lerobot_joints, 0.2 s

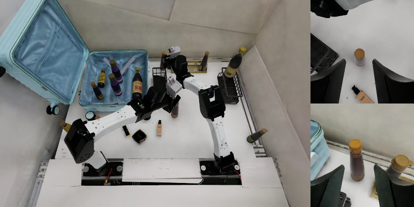R joints 21 139 107 28 0 -1, 651 -53 146, 93 36 -9, 37 -93 1, 54. L joints -52 90 71 -7 0 0, 294 -65 210, 55 -70 -45, -79 -62 0, 48. Camera -151 26 953, 50 0 -87, -1 -100 -1
{"right_j1.pos": 21.1, "right_j2.pos": 139.4, "right_j3.pos": 106.8, "right_j4.pos": 27.9, "right_j5.pos": -0.1, "right_j6.pos": -0.6, "right_grip.pos": 56, "left_j1.pos": -52.2, "left_j2.pos": 90.0, "left_j3.pos": 70.6, "left_j4.pos": -6.9, "left_j5.pos": 0.1, "left_j6.pos": 0.2, "left_grip.pos": 50}

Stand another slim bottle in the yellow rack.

{"right_j1.pos": 21.4, "right_j2.pos": 139.6, "right_j3.pos": 107.2, "right_j4.pos": 28.5, "right_j5.pos": -0.3, "right_j6.pos": -0.1, "right_grip.pos": 56, "left_j1.pos": -52.2, "left_j2.pos": 90.0, "left_j3.pos": 70.6, "left_j4.pos": -6.9, "left_j5.pos": 0.1, "left_j6.pos": 0.2, "left_grip.pos": 50}
